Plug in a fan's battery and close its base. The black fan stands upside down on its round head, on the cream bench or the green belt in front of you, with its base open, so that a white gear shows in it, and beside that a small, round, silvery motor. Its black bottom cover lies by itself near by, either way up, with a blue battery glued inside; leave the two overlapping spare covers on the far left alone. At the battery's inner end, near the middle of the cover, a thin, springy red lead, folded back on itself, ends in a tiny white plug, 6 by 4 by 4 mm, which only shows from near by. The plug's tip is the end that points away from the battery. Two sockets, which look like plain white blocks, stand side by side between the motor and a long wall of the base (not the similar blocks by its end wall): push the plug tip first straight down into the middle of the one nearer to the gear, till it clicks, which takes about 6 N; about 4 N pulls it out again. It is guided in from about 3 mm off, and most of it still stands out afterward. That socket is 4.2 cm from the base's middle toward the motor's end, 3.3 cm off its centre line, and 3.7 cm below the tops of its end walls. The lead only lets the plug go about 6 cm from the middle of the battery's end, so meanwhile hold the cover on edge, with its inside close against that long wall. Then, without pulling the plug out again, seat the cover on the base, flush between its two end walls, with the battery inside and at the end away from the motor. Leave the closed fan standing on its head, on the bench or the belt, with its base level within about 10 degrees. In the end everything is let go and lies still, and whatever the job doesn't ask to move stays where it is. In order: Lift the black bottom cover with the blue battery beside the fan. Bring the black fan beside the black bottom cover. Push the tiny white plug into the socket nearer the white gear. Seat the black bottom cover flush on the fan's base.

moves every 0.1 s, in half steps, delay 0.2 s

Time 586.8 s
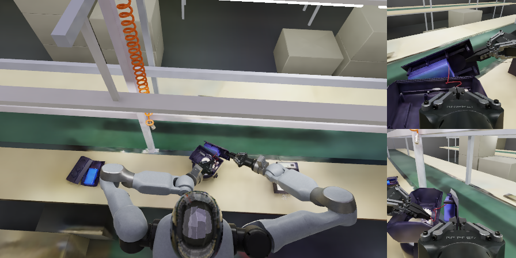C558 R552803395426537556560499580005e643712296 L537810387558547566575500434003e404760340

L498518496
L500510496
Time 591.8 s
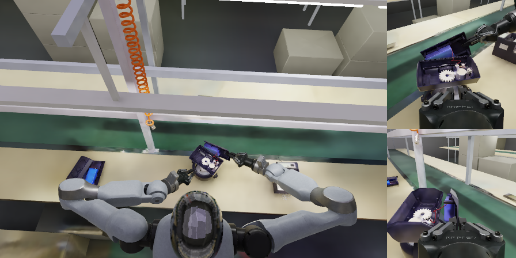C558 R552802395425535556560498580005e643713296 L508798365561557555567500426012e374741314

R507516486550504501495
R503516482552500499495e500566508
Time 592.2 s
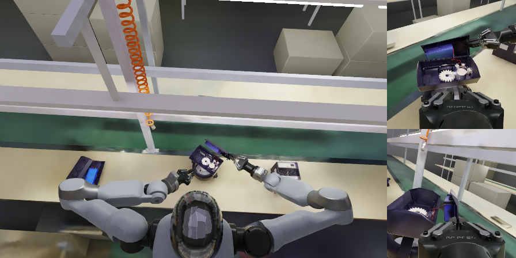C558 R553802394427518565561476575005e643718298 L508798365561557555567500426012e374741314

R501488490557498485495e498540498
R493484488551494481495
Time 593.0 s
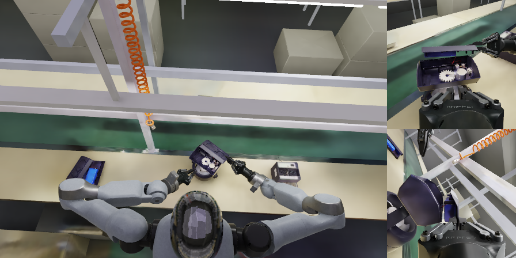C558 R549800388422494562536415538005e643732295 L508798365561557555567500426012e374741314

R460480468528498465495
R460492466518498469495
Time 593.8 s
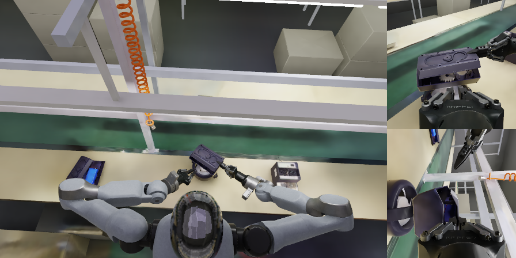C558 R537799378420509560494400508005e644722292 L508798365561557555567500426012e374741314

hold
hold
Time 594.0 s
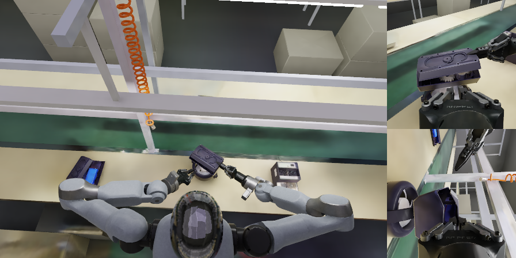C558 R536799377420510559494401508005e644722292 L508798365561557555567500426012e374741314

hold
R498502498 L506498534498496500500
R500506498500496500495 L513494569498492500500
R500508496 L513490593502488502500
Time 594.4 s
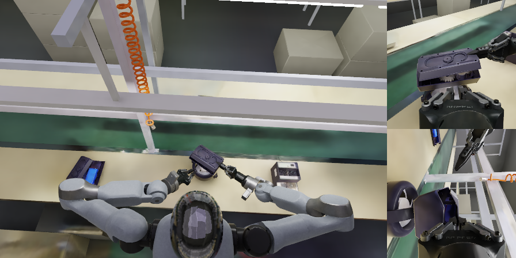C558 R536799377420510559494401508005e644722292 L508798365561557555567500426012e374741314

R502510498 L511492592502488502500
R500508500e493490522 L512498585500490502500
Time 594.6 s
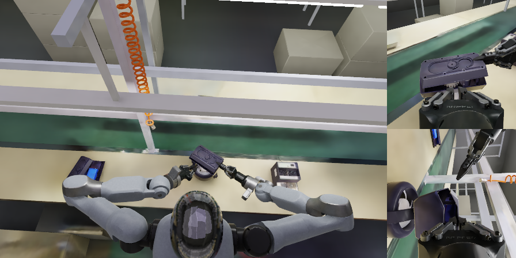C558 R536799377419510559494401508005e644722293 L510798371560557556569498428012e376742318

R498508500e491488526 L510504582500492502500
R498506506 L505516566
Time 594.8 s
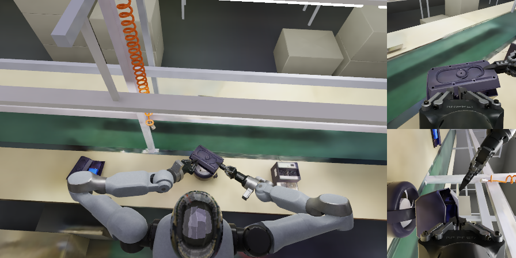C558 R536800377419510558493401508005e644722294 L512797381557558559572499431012e381744324

R498502508 L503526550
R500502506500502500514 L497530524
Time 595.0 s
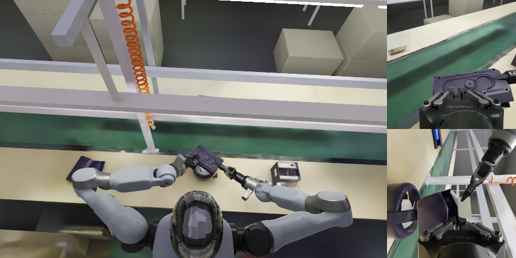C558 R536801376419510557493401508005e643721296 L514797389555558560574499432012e384745327

R500502504500504500505 L494530502
R500502502494502494508 L496524492
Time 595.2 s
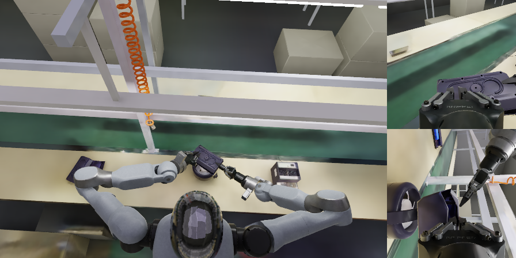C558 R536801377419510557493401507005e643721297 L514799393555557561574500433012e385745329

R500504500487502487500 L496512496
R502498504483502479507 L496506498
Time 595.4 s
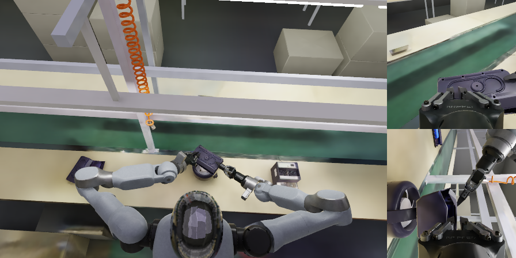C558 R535801377419511558492401508012e643720296 L514801393555558560574500433012e385746329

R500498502479500473506e508462464 L498506498
R500492502479500473500e504464468 L498506498
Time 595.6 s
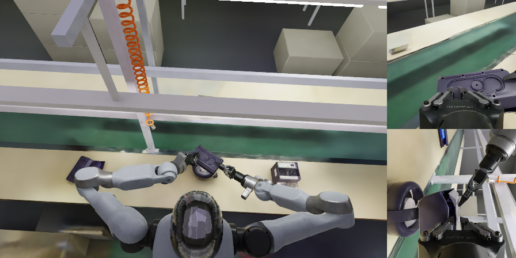C558 R536802377420520557485402513014e644718294 L514801393555558560574500433012e385746328

R500490500481500475500 L498506498
R504490496489500487500 L498506498
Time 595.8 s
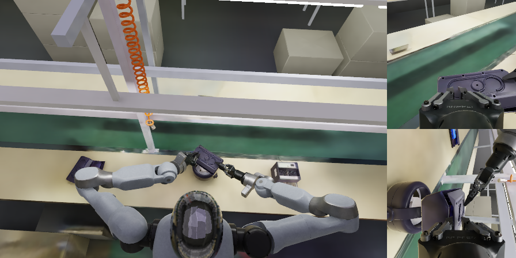C558 R536803377423533555475405521018e644715290 L514802393555558560574500433012e385746328

R506492492 L498506498
R515502483 L498510498e502490506
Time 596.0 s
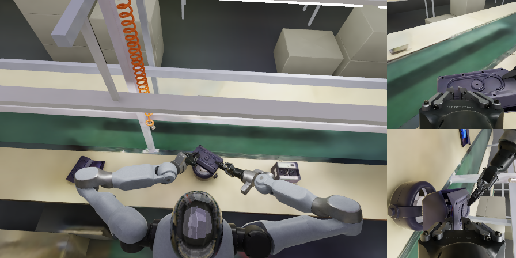C558 R536803377426541553468409526018e645713288 L514802393555558561574500433012e385746328

R519504479 L498510498e502490506
R519502481 L498510498
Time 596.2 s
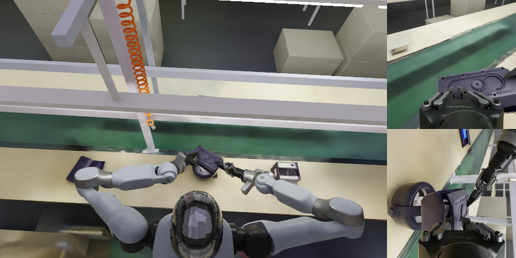C558 R537801376426542553467409526019e645713285 L514801393555557561574500433012e385746328

R517502483 L498510498
R515504485498500498512 L498502496
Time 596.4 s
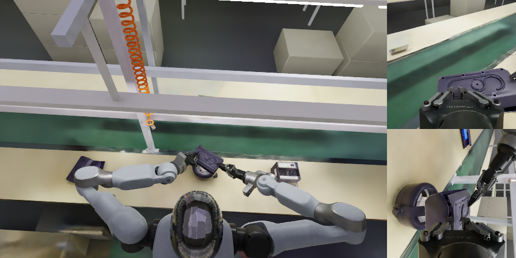C558 R538802374426542552467409527019e646714282 L514802393555557561574500433012e385745329

R517508487496500496512 L498492494
R514520495496500494529 L495484488
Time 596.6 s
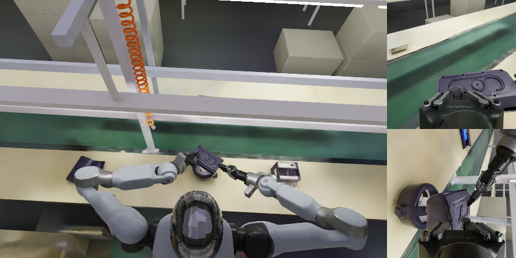C558 R540801372426542552467409527020e647716276 L514802393555557561574500433012e385745329

R508532504496502494523 L493476484
R506540506494500492516 L495468484
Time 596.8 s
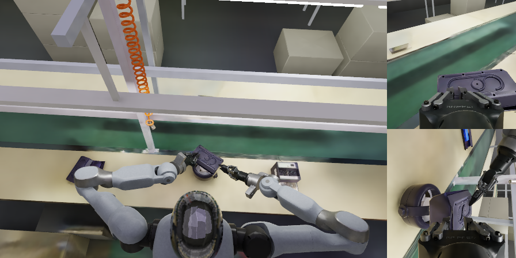C558 R541802371426544552466410527032e647717274 L513802392555558560574499433012e384744329

R508542504492500492505 L495466486
R506530504494502496500 L500476492
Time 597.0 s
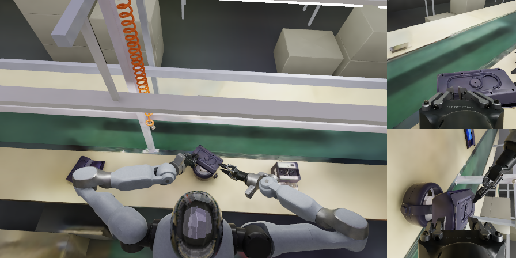C558 R542804371427546551464411528048e647716277 L512800390554559560574499433012e383744328

R504522502 L502486498
R502516500 L502492500
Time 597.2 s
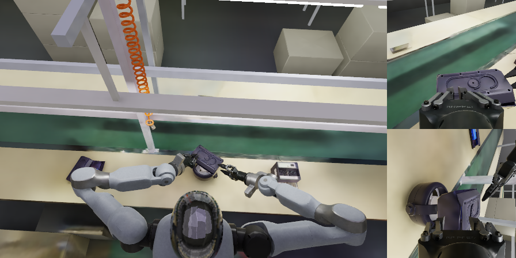C558 R542808372428548550462412529051e646714281 L512798389555559560574499433012e383743327

R504514502 L502494502e502488506
R500510500 L500494502e502486508
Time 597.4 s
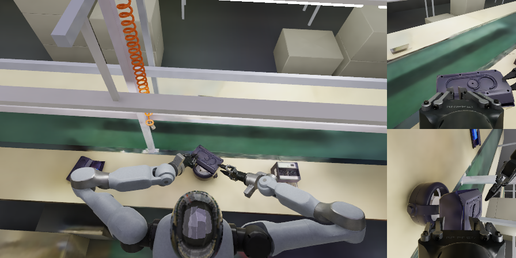C558 R542809372428548550462412530051e646714283 L512798389555558560574499433012e382742327

R498508500 L500494502
R494508498 L500498500
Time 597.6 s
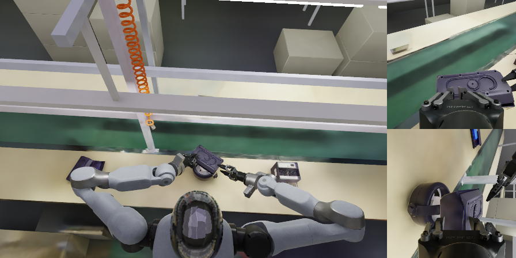C558 R542809372428548550462412530051e646714284 L512797389555558560574500433012e382742327

R494508496
R492508496
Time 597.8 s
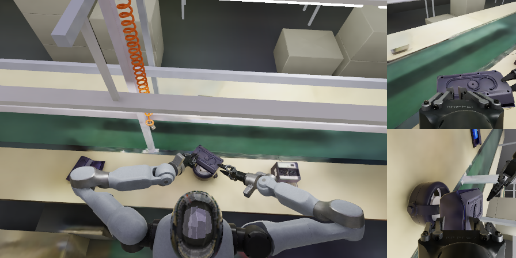C558 R541809372429548551462412530051e645713284 L511797389555558560574500433012e382741327

R492508496
R496506496
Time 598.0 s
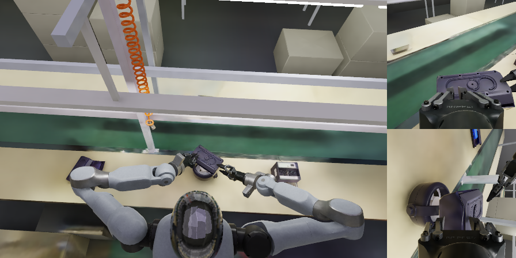C558 R540810372429548551462412530051e645713285 L512797389555558560574500433012e382741327

R500506498
R502506500
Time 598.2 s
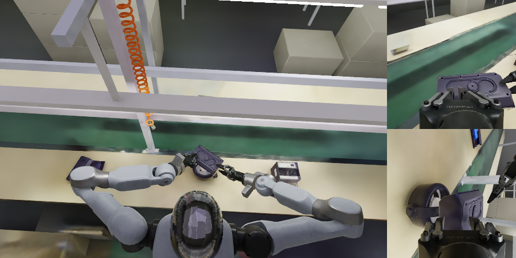C558 R539810372429549550462413530051e645713286 L512797389555558560574500433012e382741327

R504506500
R504506500
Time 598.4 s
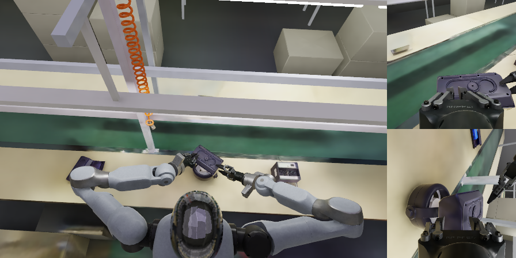C558 R539810372428548550462413530051e645713286 L511797389555558560574500433012e382741327

R504506498
R502506498
R502504500
R502504500
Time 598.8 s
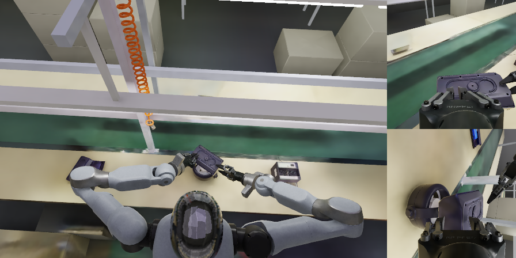C558 R539810372428549550462413530051e645713287 L511797389555558560574500433012e382741327

hold
hold
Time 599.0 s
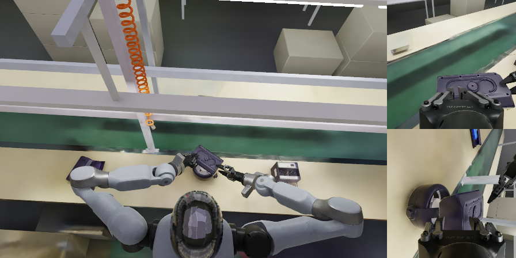C558 R539810372429549550462413531051e645713286 L511797389555558560574500433012e382741327

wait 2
R512490491 L493496482
R521480485 L486492465500502500500
R535460476 L479486439500506500500
R545448470 L472482421500508500500
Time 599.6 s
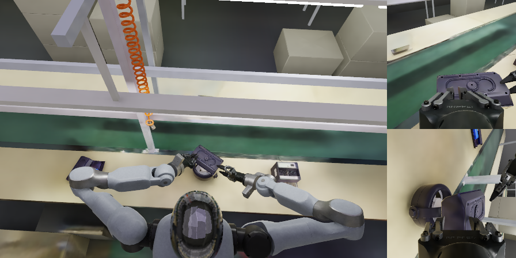C558 R541810371429550550462413532051e645713285 L511797388555558560574500433012e382740327

R539450478 L478486425500506500500
R528456491506502504500 L485490441500506500500
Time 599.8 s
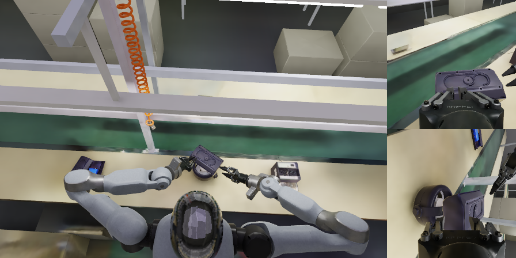C558 R545807367429551549461414533051e647720269 L508795381556558560573500432012e378738322

R514474497 L493496470
R506488504 L498500490
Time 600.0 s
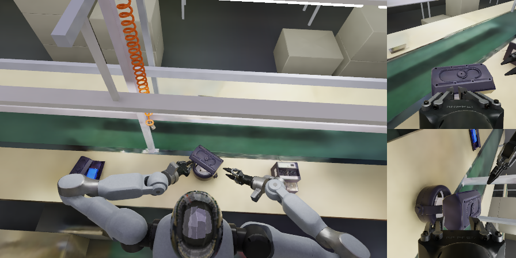C558 R548804365429550549462414533051e646729256 L506793375557558559572500430012e375737317

hold
hold
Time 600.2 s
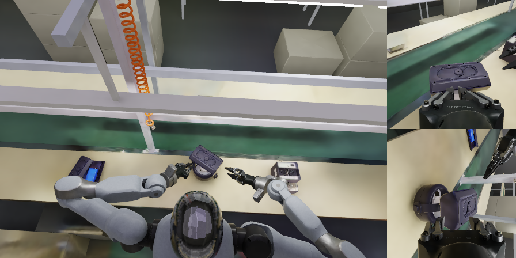C558 R550801364428549550463413532051e644733250 L505793372558558558571500429012e373736314

hold
hold
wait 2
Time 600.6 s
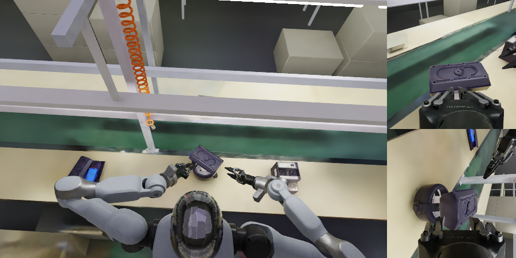C558 R550801364428549550463413532051e644733250 L505793372558558558571500429012e373736314

hold
hold
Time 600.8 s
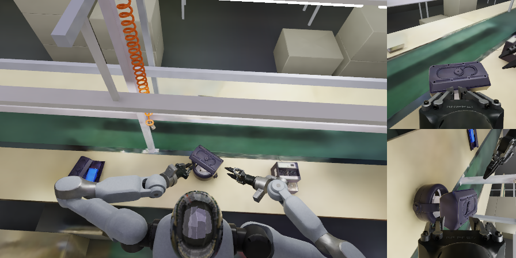C558 R550801364428549550463413531051e644733250 L505793372558558558571500429012e373736314

hold
hold
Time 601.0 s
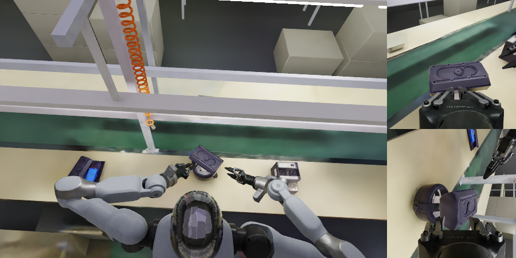C558 R550801364428549550462413531051e644734250 L505793372558558558571500429012e373736314

hold
hold
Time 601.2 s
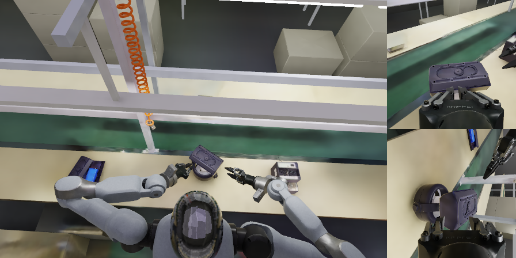C558 R550801364429549550462413531051e644734250 L505793372558558558571500429012e373736314

hold
hold
